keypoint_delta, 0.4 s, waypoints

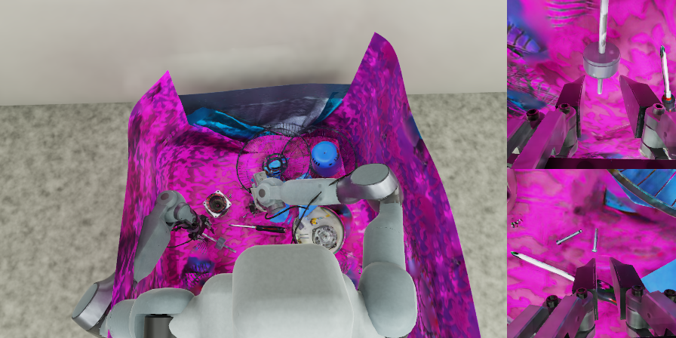R 16 1522 326, -14 99 0, 94 13 31, 13. L -157 1486 225, 33 93 -18, 47 0 88, 29. Camera 1583, 0 95 31, 100 0 0

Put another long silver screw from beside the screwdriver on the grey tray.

R490520506494499504505500496 L500500500502500505498500497
